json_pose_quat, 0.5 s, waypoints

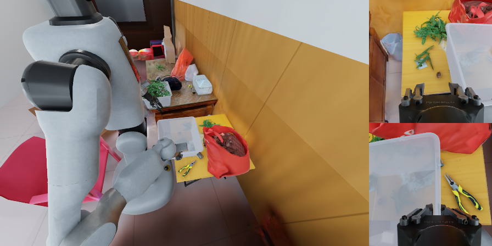R 253 -88 117, 32 31 -89, -6 -94 -35, 11. L 167 262 236, 56 -14 -82, -14 -99 7, 53. Camera 180 -494 880, 14 66 -74, 98 -21 0
{"right": {"position": [0.253, -0.088, 0.117], "rotation": [0.170, -0.972, 0.056, -0.155], "gripper": 0.011}, "left": {"position": [0.167, 0.262, 0.236], "rotation": [0.056, 0.951, -0.058, 0.297], "gripper": 0.053}}

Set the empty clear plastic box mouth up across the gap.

{"right": {"gripper": 0.000}, "left": {"position": [0.215, 0.195, 0.235], "rotation": [0.124, 0.947, 0.023, 0.296], "gripper": 0.054}}
